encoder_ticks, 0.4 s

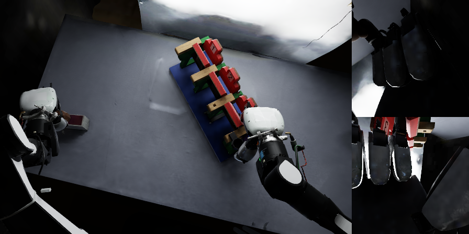R joints -3 -50 30 -61 -53 16, 360 -98 185, -13 59 -80, -99 -6 12, 89, tips 39 130 73, 44 12 81, 26 78 11, 41 75 -2, 54 74 -18. L joints 94 -29 41 -71 -57 56, 306 451 108, 29 -41 -86, 81 59 -1, 28, tips 39 -98 75, 40 -43 78, 23 -72 15, 36 -75 1, 52 -72 -12. Camera 174 47 985, 24 6 -97, 25 -97 0
2015,1475,2388,1350,1443,2232,89,39,130,73,44,12,81,26,78,11,41,75,-2,54,74,-18,3120,1713,2518,1239,1402,2687,28,39,-98,75,40,-43,78,23,-72,15,36,-75,1,52,-72,-12

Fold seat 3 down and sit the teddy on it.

2018,1482,2386,1333,1434,2235,94,39,129,73,44,12,81,26,78,11,41,75,-2,54,74,-18,3120,1713,2518,1239,1402,2687,0,39,-98,75,40,-43,78,23,-72,15,36,-75,1,52,-72,-12
